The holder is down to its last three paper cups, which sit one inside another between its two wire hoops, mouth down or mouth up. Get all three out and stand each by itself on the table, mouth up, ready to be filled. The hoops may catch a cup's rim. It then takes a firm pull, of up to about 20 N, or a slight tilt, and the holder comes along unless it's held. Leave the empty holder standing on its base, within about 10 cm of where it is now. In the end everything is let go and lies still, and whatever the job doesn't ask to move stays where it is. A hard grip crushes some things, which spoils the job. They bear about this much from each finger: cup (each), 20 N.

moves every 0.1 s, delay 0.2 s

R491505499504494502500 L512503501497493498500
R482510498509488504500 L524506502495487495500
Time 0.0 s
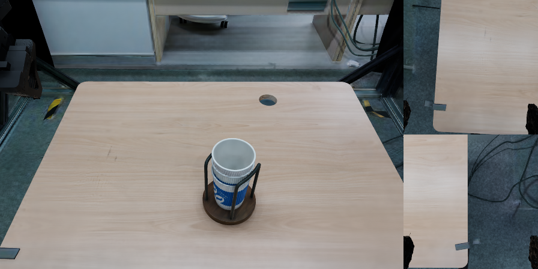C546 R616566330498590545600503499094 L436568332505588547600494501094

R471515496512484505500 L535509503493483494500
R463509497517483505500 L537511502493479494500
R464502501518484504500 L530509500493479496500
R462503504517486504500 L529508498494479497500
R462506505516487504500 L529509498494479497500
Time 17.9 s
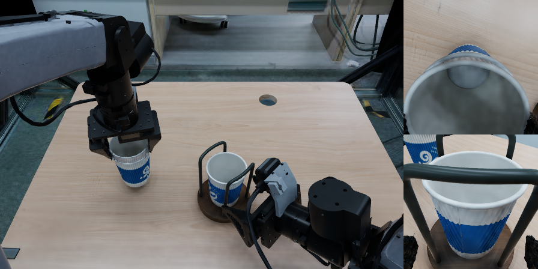C546 R521626337432532566569498572088 L468616348501599514596495526074

R499501502 L497510500497500499500
R500501502 L497510500497500499500
L497509500497500499500
L498508500497500499500
L500507500497501499500
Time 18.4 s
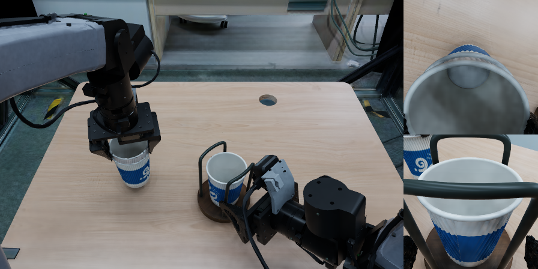C546 R520626338434532568571499570088 L467617348501599514596495526074

L502506499
L502503500
L502500500
L502500500
L502500500
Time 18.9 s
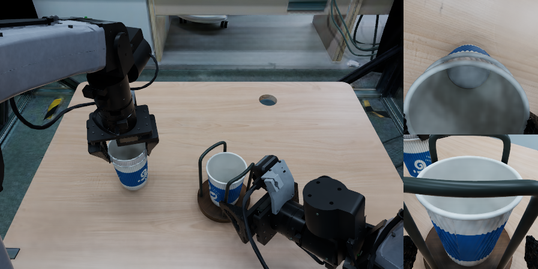C546 R520626338434532568571499570088 L466619349501599513597496526074

L502500500
L502500500
L502500500
L502500500
L502500500
L502500499
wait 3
L501500500500500500515
L501500500500500500515
L499499500500499501509
L498497501
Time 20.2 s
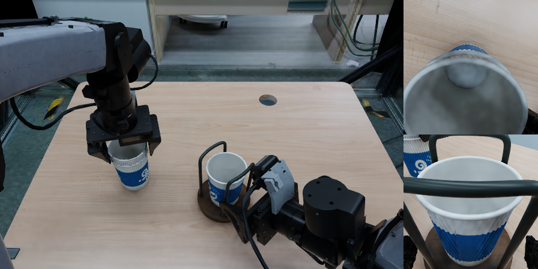C546 R520626338434532568571499570088 L467619348503599511596494526087

L497496502
L497496502
R499500499 L496494504503499502500
R498500499 L496492505504499502500
R497500500 L496491506504499502500
R498500500 L495489507505499502500
L495487509505500503500
R500500500 L494487508505500503500
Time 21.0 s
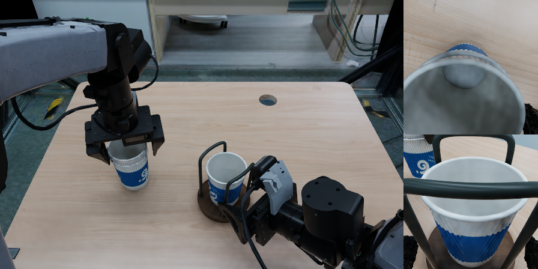C546 R519626337433532567571499571088 L468619349504599512596494526087

R500501501500501499467 L494489506504500503500
R501501501500501499467 L494492502503500503500
R501501501499501499483 L493494501502500504500
R501501500499501500485 L493494501502499503500
R501501500499501500484 L494494501502499503500
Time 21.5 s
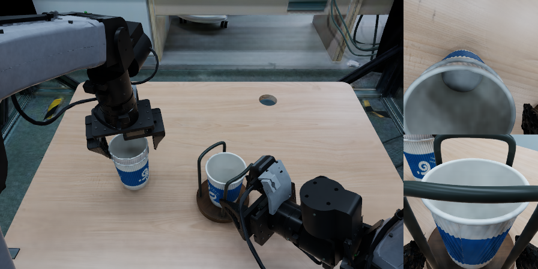C546 R519626337433532568571498571072 L468617351504599514596493525087

R501501500499500500484 L494494501502500503500
L495494501502500503500
L496494500
L497495499
L498496499
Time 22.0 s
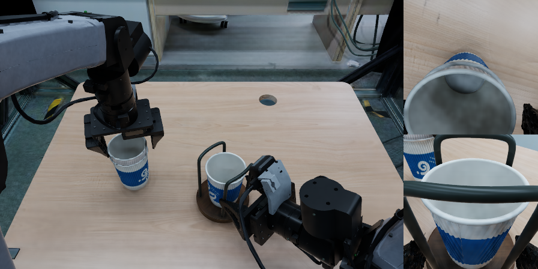C546 R519626337434532568571498571072 L467617351501599515597495526087

L499496498
L500498498
hold
hold
hold
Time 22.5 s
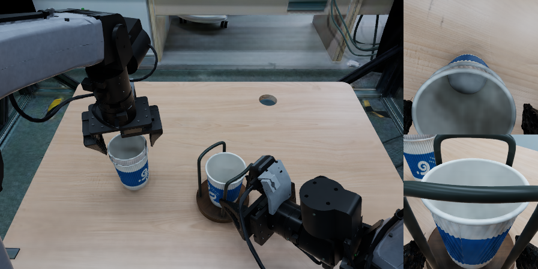C546 R519626337434532568571498571072 L466616351501599517597495526087

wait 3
L499501500500500500495
L498501500500500500495
L499501500500500500494
L499501500500500500494
L499501500500500500494
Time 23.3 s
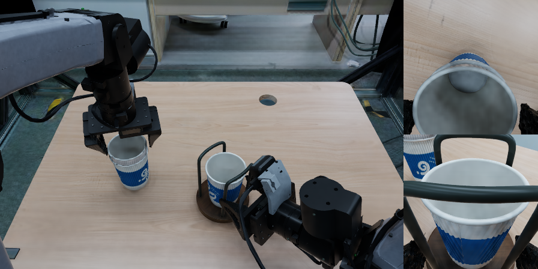C546 R519626337434532568571498570072 L466616351501599516597495526082

L499501500500500500494
L499501500500500500495
hold
hold
hold
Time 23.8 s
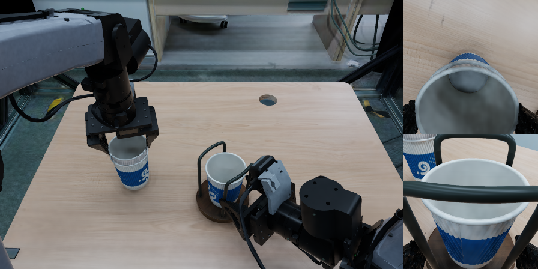C546 R519626337434532568571499570072 L466616351501599516597495526075

hold
L499501500500500500495
L499501500500500500495
L500501500500500500495
L500501500500500500507
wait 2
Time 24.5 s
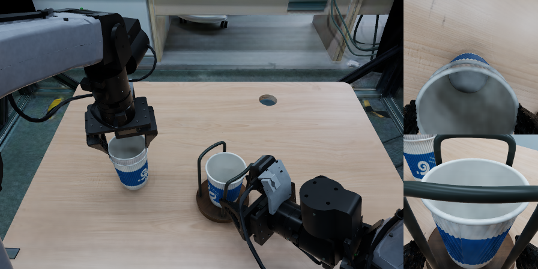C546 R519626337434532568571499570072 L466616351500599516596495526073

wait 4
L500492500
L500483500
L500472500
L500463501
L500457499
L500456496
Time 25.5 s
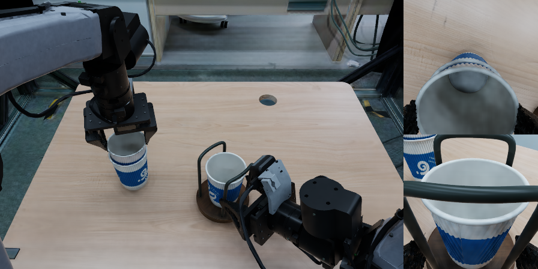C546 R519626337434532568571499570072 L466611352501598517596495526073

L499455493
L499455492496500500500
L499472491495500501500
L499491490493500501500
L499507490491501501500
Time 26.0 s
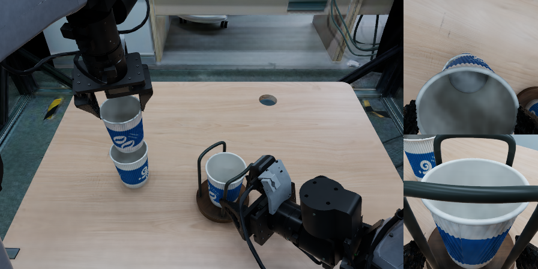C546 R519626337434532568571499570072 L466591354502597524596492526073

L500509494492501501500
L501508498494500501500
L502508500495500500500
L502506501496500500500
L502503501
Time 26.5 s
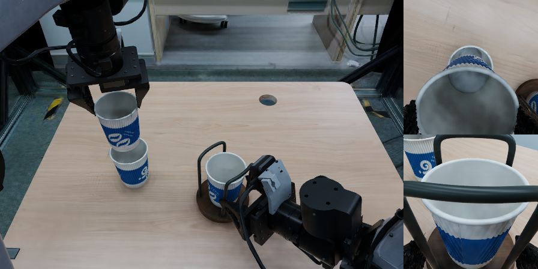C546 R519626337434532568571499570072 L466592351500598518597495526073

hold
hold
hold
hold
hold
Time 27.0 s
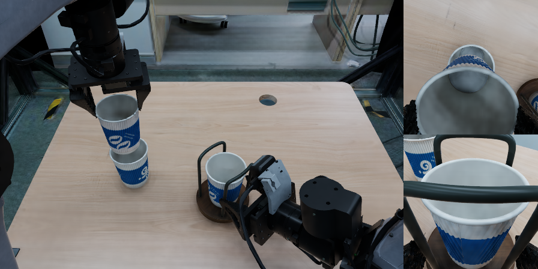C546 R519626337434532568571499570072 L466592352500599516597496526073

L501498485
L501497470
L501495460
L501488455503498499500
L504485454505498499500
L503489455504497499500
L502499455503496499500
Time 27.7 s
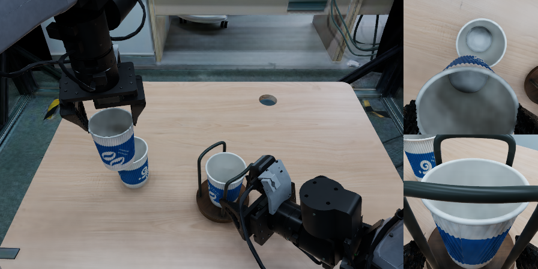C546 R519626337434532568571499570072 L465591339500599514597496525073

L500508455502495500500
L500510464502496500500
L501520479504496500500
L500530490505495500500
L501533495505496500500
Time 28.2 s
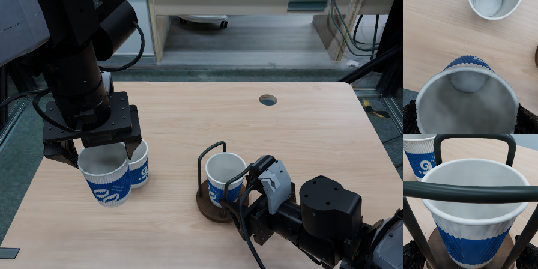C546 R519626337434532568571499570072 L465593322500599512596497527073

L502534503507496499500
L504531509510497498500
L503530510510497499500
L503521511510498499500
L503516512510498499500
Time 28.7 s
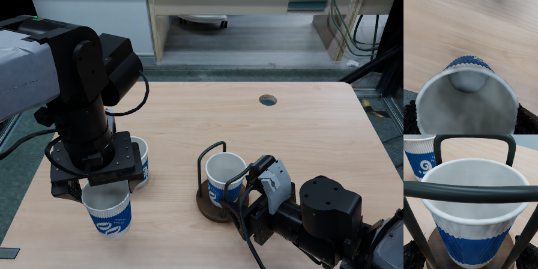C546 R519626337434532568571499570072 L465609318498600508595499530073

L503514511509498499500
L501514509508498499500
L501512508508499500500
L501511507507499500500
L500508507507499500500
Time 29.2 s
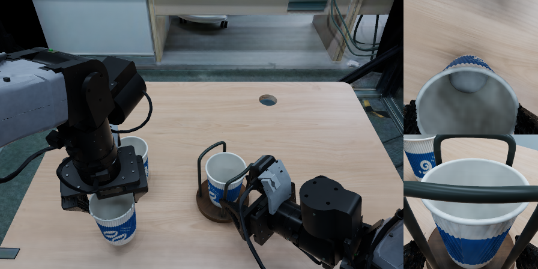C546 R519626337434532568571499570072 L465615319500599511595497530073

L500508506507499500500
L500509506506499500500
L500510505506499501500
L500507505506499501500
L499505505506499501500
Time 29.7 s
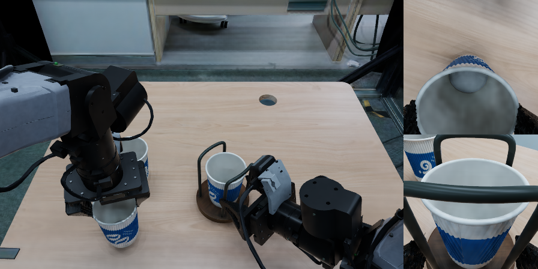C546 R519626337434532568571499570072 L466618319500599512595496530073

L499503505505499501500
L499502505505498501500
L499502504505499501500
L499502504505499501500
L499501503505499501500
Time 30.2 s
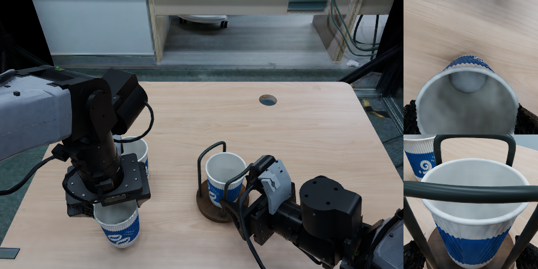C546 R519626337434532568571499570072 L466619320500599513595496530073

L499499503504499501500
L499499503503499501500
L499499503
hold
hold
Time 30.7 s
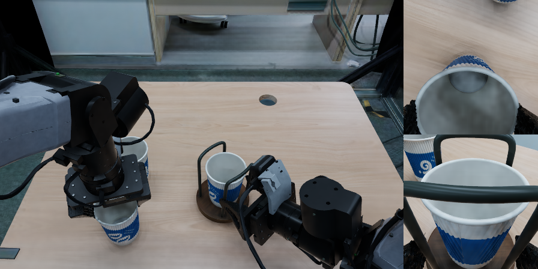C546 R519626337434532568571499570072 L465620321499599517595496531073

hold
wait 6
L500500499499500499521
L501500499500500499521
L501500499500500499513
hold
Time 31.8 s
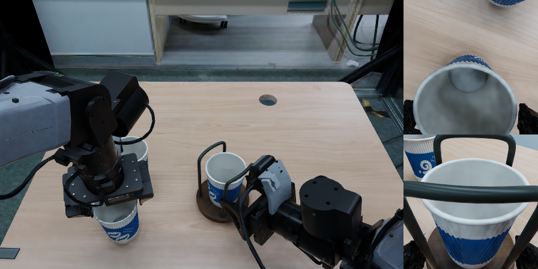C546 R519626337434532568571499570072 L465620321499598518595496531093

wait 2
L502487499
L503473500499498499500
L513457504499494499500
L523448507499490498500
L531459507496488498500
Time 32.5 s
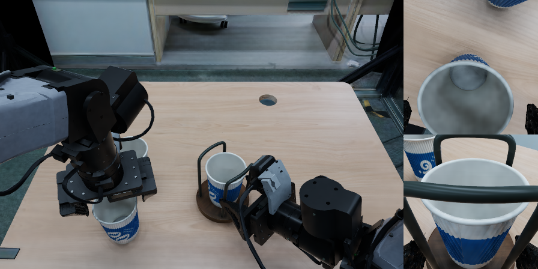C546 R519626337434532568571499570072 L467614323500598520594494532093

L532476504492486500500
L532488503491486501500
L535493504492486501500
L537495507494486500500
L538498509495486500500
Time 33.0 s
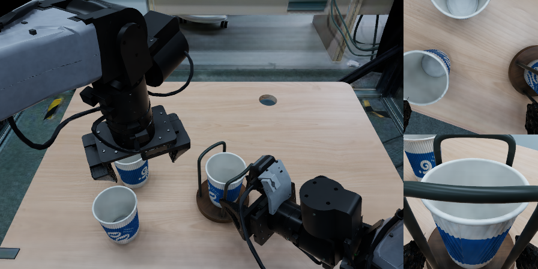C546 R519626337434532568571499570072 L482601328501598520590490542093

L526500506495489501500
L526503507495489501500
L529505508495488501500
L535507510495488501500
L529508507495491501500
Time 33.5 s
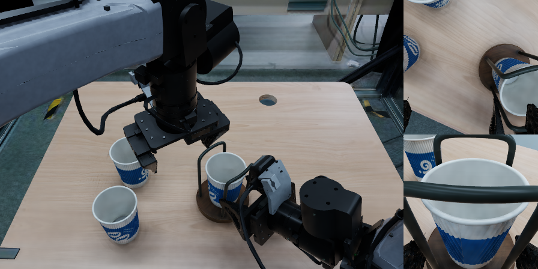C546 R519626337434532567571499570072 L496599333501598518584489553093

L523509504495491501500
L518508503495491501500
L518508503495491501500
L517509501495492501500
L513510500495494502500
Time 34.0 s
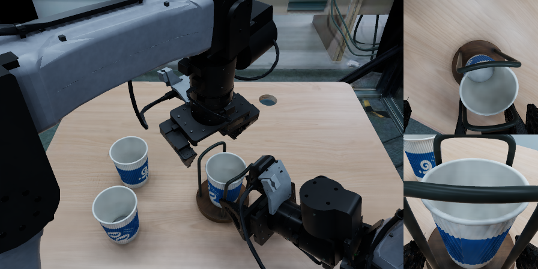C546 R519626337434532567571499570072 L507601338501598518578488561093

L510509499495495502500
L509508499495496502500
L508508499495496502500
L509509498495496502500
L509509498495496502500
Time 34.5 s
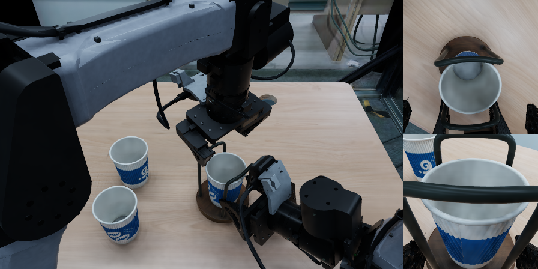C546 R519626337434532567571499570072 L512602340501598518575488565093

L506509497495497502500
L503508496495498502500
L501508496495499502500
L501507496495499502500
L501507496495499502500
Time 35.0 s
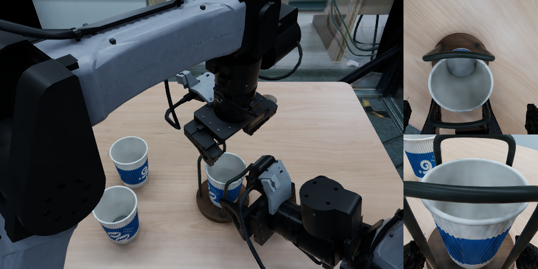C546 R519626337434532567571499570072 L514603340501598518573488567093

L500507496495499502500
L500507496496500502500
L499505497497500502500
L500502498
L500500499
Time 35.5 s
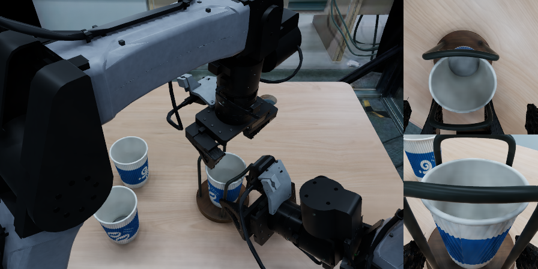C546 R519626337434532567571499570072 L514605339499599514573491568093

hold
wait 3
L499506500499500501500
L498512499497501503500
L498516499497501503500
L498519499497501503500
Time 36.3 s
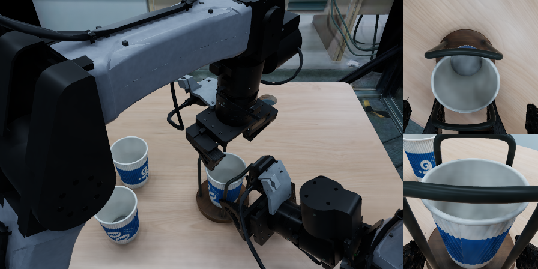C546 R519626337434532567571499570072 L514605339498599513573493568093

L498519499
L498519500
L500520502
L503519504
L503515505
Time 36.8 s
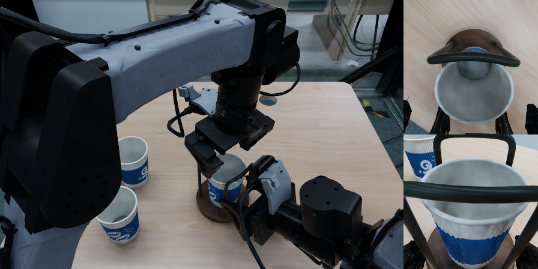C546 R519626337434532567571499570072 L513610337494599509573498568093

L504514506503501498500
L504513505503501498500
L503512505502501498500
L503511505503501498500
L503512505503501498500
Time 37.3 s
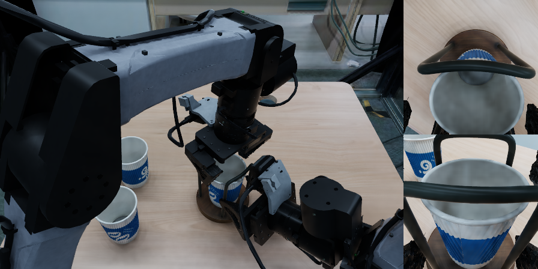C546 R519626337434532567571499570072 L513615337494599508573499568093

L503511505502501498500
L503507505503501498500
L503504506503501498500
L502504505502501498500
L502504504
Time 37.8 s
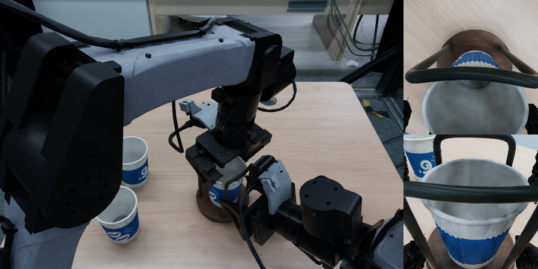C546 R519626337434532567571499570072 L513617338494599509573498568093

L502504504
L501503503
L501501503
L500499503
L500498502
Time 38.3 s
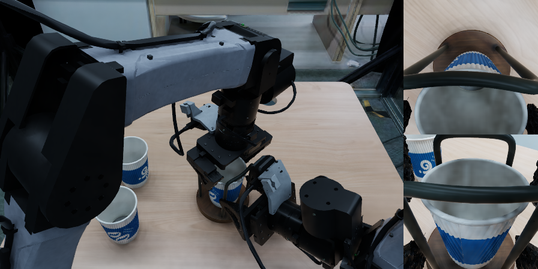C546 R519626337434532567571499570072 L514618338495599509573497568093

L499498501
L500498500
L499498499
L499498499
L499498499
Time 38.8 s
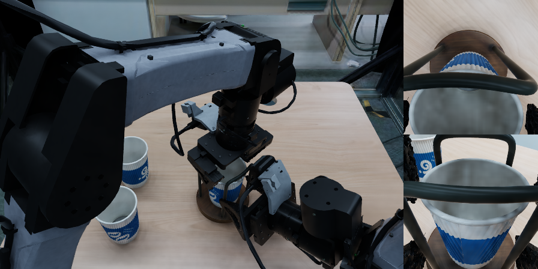C546 R519626337434532567571499570072 L514618338496599510574496568093

L500498499
L500498499
L500498500
L499498500
L499498500
L500498499
L500498499
L500498500
L499498500
L499498500
hold
L500498499501499500495
L500498499500499500495
L500499500500499500494
L499500500500499501494
L499501500500500501494
L499501500500500501494
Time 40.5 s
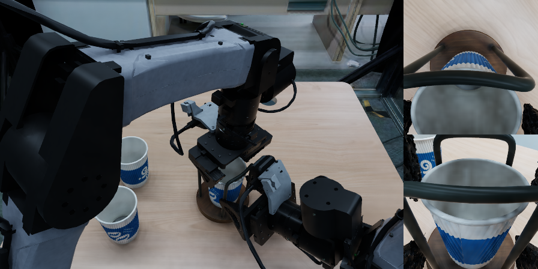C546 R519626337434532567571499570072 L514618338496599510574496567085

L499501500500499501494
L499501500500500501494
L499501500500500501494
L499501500500499501495
hold
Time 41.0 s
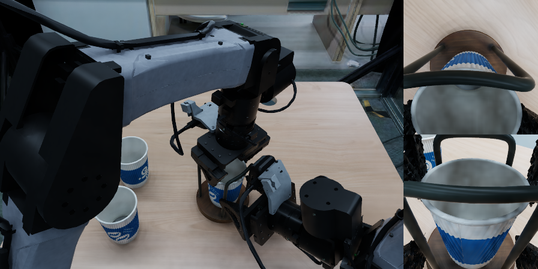C546 R519626337434532567571499570072 L514618338496599510574496567076

hold
hold
L499500500500500501495
L499500500500500501507
L499501500
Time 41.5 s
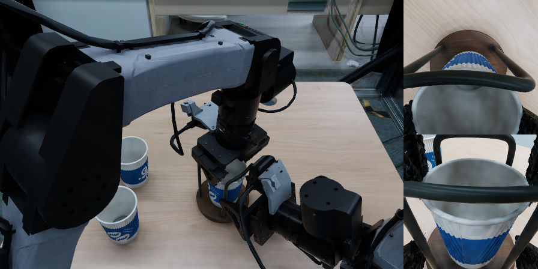C546 R519626337434532567571499570072 L514618338496599510573496568074

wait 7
L501499499501500501500
L502497497502500502500
L503496496503500502500
L504494495504500503500
L504492495505500503500
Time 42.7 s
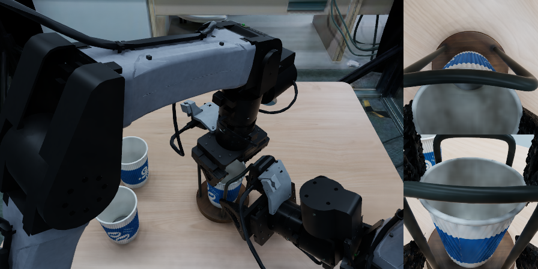C546 R519626337433532567571499570072 L514618338494599512573497568074

L504491496504500502500
L503489499506500503500
L502487499506499503500
L501488499506500503500
L500487500506500503500
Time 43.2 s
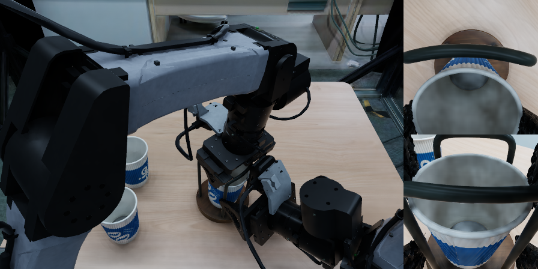C546 R519626337433532567571499570072 L514616337488598517574497568074

L501487500506500503500
L501486500505500502500
L500487502504500501500
L498488501
L499490501
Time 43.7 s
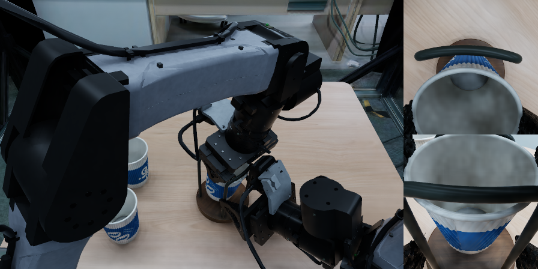C546 R519626337433532567571499570072 L514613338484596523574496568074

L498491502
L496492504
L496493504
L496494504
L494494506
L493494507
L492495509
L492496510499502498500
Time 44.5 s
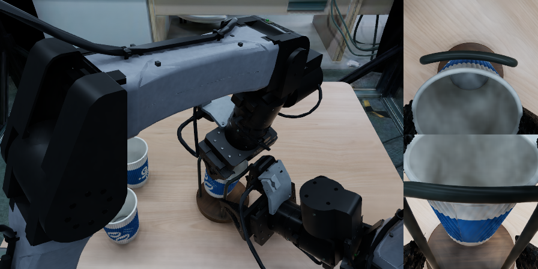C546 R519626337433532567571499570072 L513612339483596524573496568074

L492496511
L490496513499501497500
L488496515499500497500
L489496515
L488495516
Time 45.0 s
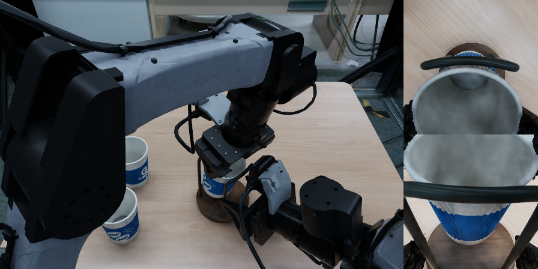C546 R519626337433532567571499570072 L513612338485597520574497567074

L488494516501500499500
L488491516502500498500
L488488516
L489488515503500499500
L489486514503499499500
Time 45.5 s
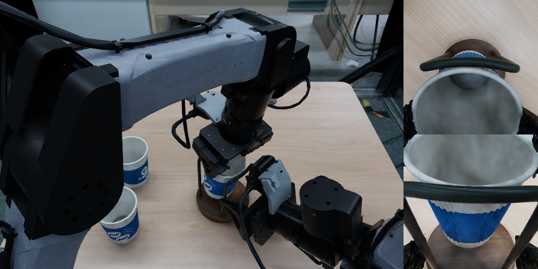C546 R519626337433532567571499570072 L513612338489598517574497567074

L490484514503499498500
L490485514504499499500
L491486512504500499500
L493488509503500498500
L494488508503500498500
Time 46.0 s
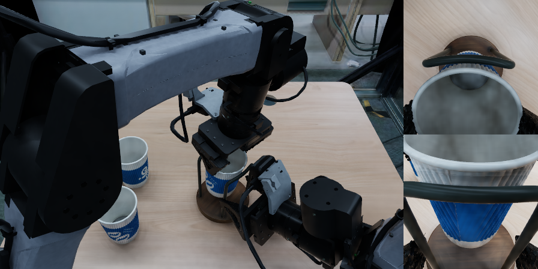C546 R519626337433532567571499570072 L513610338491598515574497567074

L495487506503500497500
L497486504502500496500
L498485502502500496500
L500484500501500495500
L502483499501500494500
L503483497501500494500
L503485498501500494500
L503487498500500494500
L504488499500500494500
